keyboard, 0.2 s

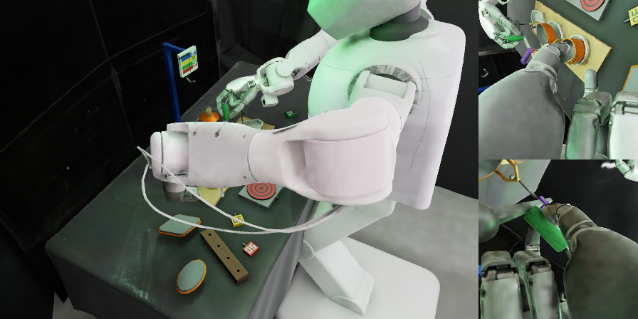R -52 696 965, -40 52 -75, 82 -17 -55, 16, tips -41 -83 196, -40 -108 195, -24 -79 95, -4 -82 90, 15 -87 80. L -95 634 630, 58 64 51, -67 73 -16, 32, tips -47 76 196, -45 117 196, -25 78 98, -4 80 93, 15 85 83. Camera 870, -1 68 73, 100 2 0

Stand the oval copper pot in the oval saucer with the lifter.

R> x16 L> a6 f5 s3 i2 j1 z2
